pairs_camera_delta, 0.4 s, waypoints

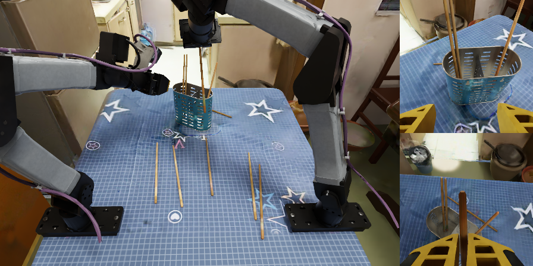R -1 -261 682, -2 -6 100, 100 -9 2, 3. L -125 -159 743, 55 -9 83, 80 35 -49, 49. Camera 582, 0 -76 -65

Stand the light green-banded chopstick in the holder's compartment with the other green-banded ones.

R: position x=-39 y=-77 z=-7 rotation rx=+19.5 ry=-4.3 rz=+0.4 grip=-3 | L: position x=-71 y=+23 z=-17 rotation rx=-9.4 ry=-10.9 rz=-1.2 grip=+1
